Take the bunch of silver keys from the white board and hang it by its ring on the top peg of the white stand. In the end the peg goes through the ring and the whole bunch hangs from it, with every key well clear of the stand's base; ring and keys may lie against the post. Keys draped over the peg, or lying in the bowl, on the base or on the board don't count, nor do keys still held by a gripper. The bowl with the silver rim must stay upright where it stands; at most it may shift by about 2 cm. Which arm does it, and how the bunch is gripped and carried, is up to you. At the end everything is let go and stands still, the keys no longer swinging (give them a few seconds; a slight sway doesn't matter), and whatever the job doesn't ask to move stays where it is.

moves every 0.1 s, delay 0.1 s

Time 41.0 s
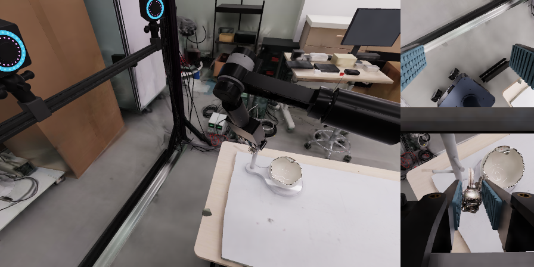C540 R548624377540582541571500429023 L373576310501596530574480564086 E500541

hold
hold
hold
hold
hold
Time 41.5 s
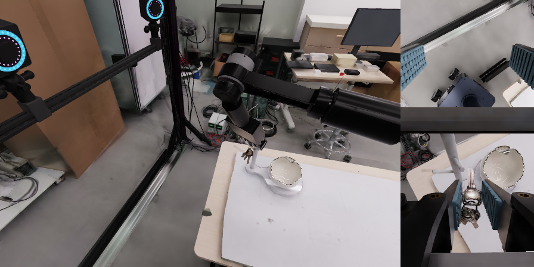C540 R548624377540582541571500429023 L373576310501596530574480564086 E500541

hold
hold
hold
hold
hold
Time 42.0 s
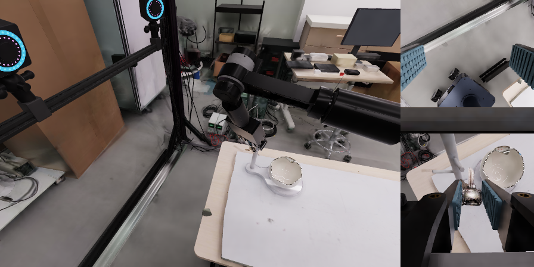C540 R548624377540582541571500429023 L373576310501596530574480564086 E500541

hold
hold
hold
hold
hold
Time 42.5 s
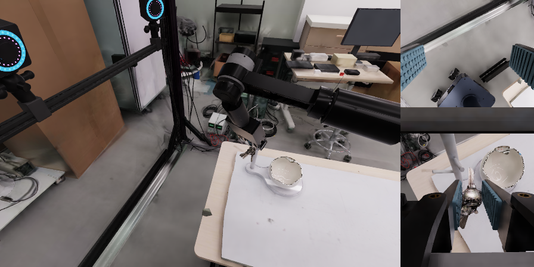C540 R548624377540582541571500429023 L373576310501596530574480564086 E500541

hold
hold
hold
hold
hold
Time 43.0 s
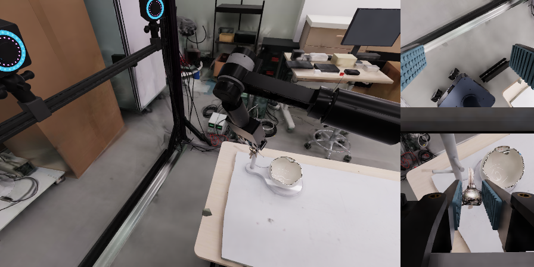C540 R548624377540582541571500429023 L373576310501596530574480564086 E500541

hold
hold
hold
hold
hold
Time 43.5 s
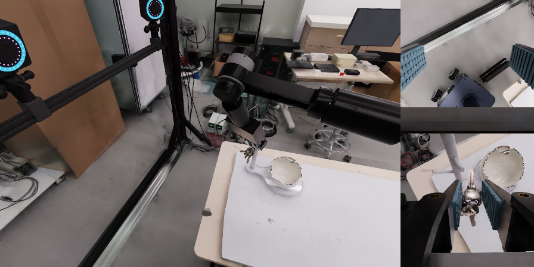C540 R548624377540582541571500429023 L373576310501596530574480564086 E500541

R501501501
R502501502
R505502506
R507502509
R510503513500501500500
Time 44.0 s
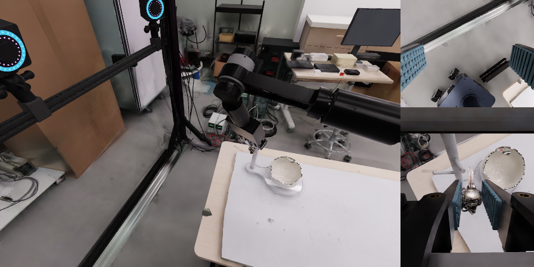C540 R549624378540582541571500429023 L373576310501596530574480564086 E500541

R512504516
R511504514
R509503511
R505502507
R503501504
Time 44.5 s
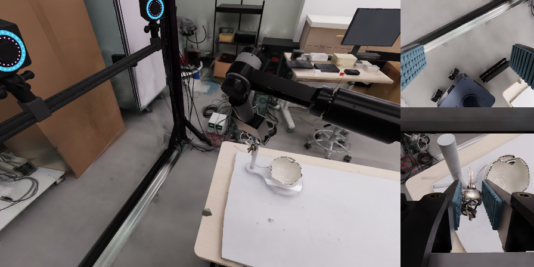C540 R553626385541582541570500429023 L373576310501596530574480564086 E500541

R501501502
hold
hold
hold
hold
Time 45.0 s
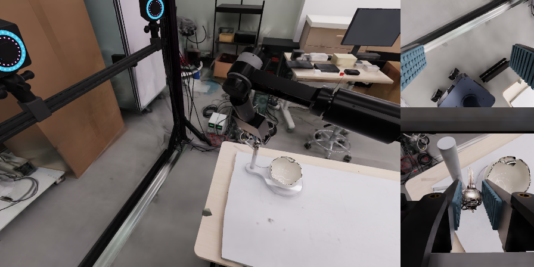C540 R554626386541582541570500429023 L373576310501596530574480564086 E500541

hold
hold
hold
hold
hold
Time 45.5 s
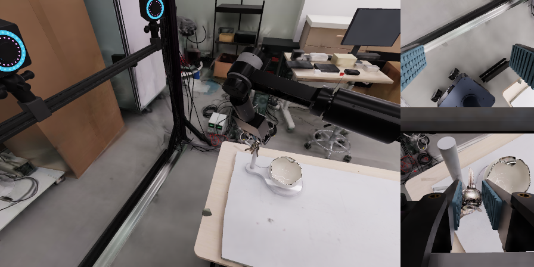C540 R554626386541582541570500429023 L373576310501596530574480564086 E500541

hold
hold
hold
hold
hold
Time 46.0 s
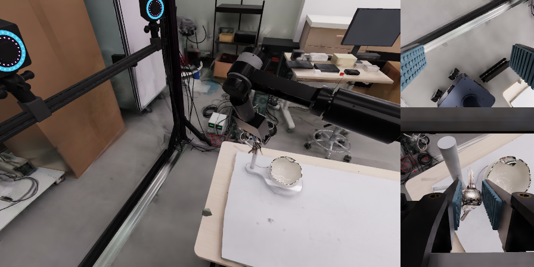C540 R554626386541582541570500429023 L373576310501596530574480564086 E500541

hold
hold
hold
hold
hold
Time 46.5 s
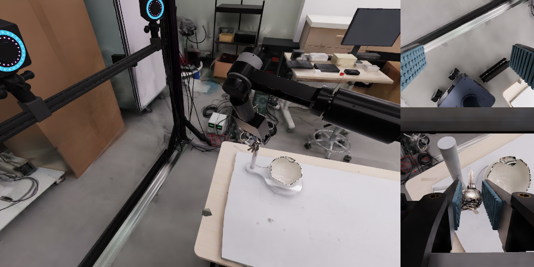C540 R554626386541582541570500429023 L373576310501596530574480564086 E500541

hold
hold
hold
hold
hold
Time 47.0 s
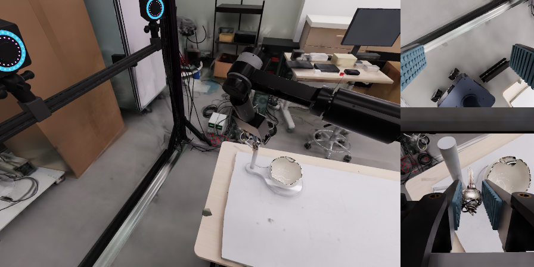C540 R554626386541582541570500429023 L373576310501596530574480564086 E500541

hold
hold
hold
hold
hold
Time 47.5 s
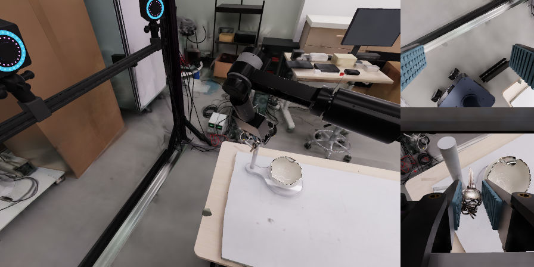C540 R554626386541582541570500429023 L373576310501596530574480564086 E500541

hold
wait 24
R501501501
R502502503
R503503505
R502504506
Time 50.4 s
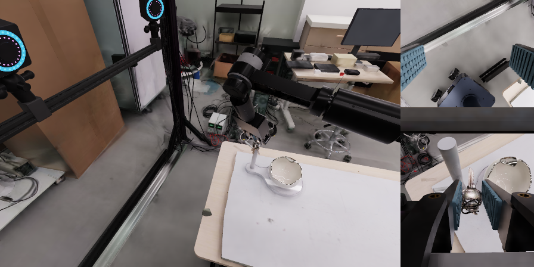C540 R554627387541582541570500429023 L373576310501596530574480564086 E500541

R502504505
R502504505
R502504505
R502505505
R502504505
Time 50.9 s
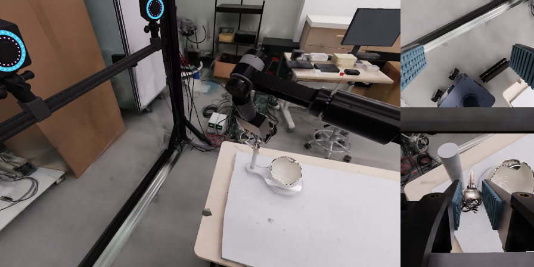C540 R556629390541582540570500428023 L373576310501596530574480564086 E500541

R502503504
R501502502
hold
hold
hold
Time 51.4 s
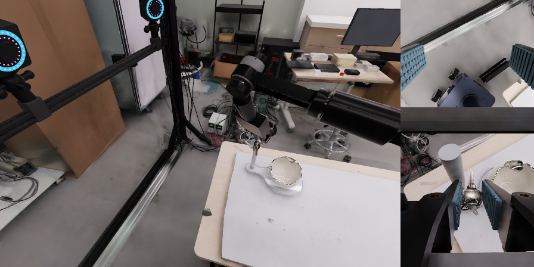C540 R557630391541582540570500428023 L373576310501596530574480564086 E500541

hold
hold
hold
hold
hold
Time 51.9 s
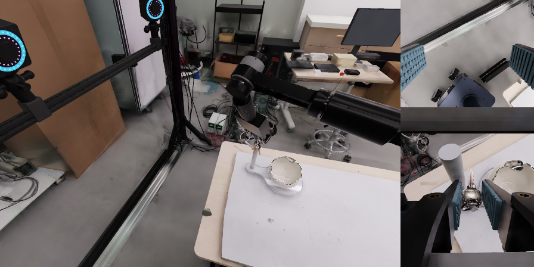C540 R557630391541582540570500428023 L373576310501596530574480564086 E500541

hold
hold
hold
hold
hold
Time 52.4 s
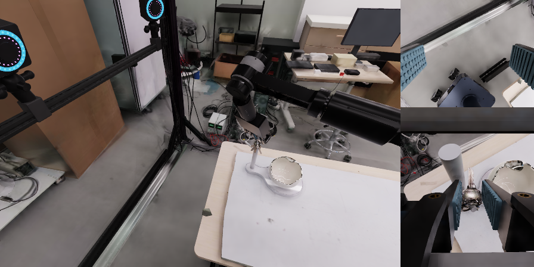C540 R557630391541582540570500428023 L373576310501596530574480564086 E500541

hold
hold
hold
hold
hold
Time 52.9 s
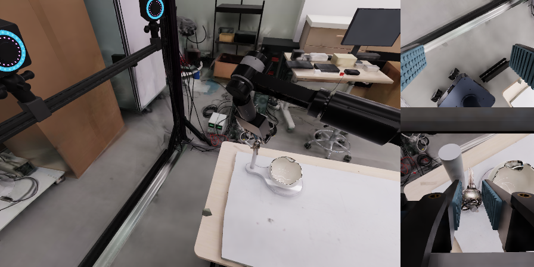C540 R557630391541582540570500428023 L373576310501596530574480564086 E500541

hold
hold
hold
hold
hold
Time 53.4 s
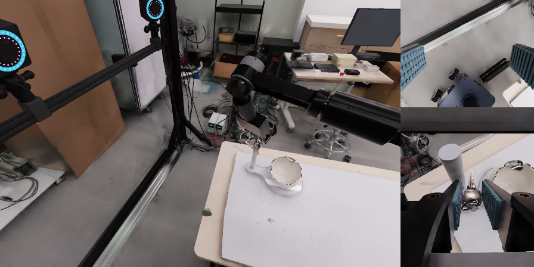C540 R557630391541582540570500428023 L373576310501596530574480564086 E500541

hold
hold
hold
hold
hold
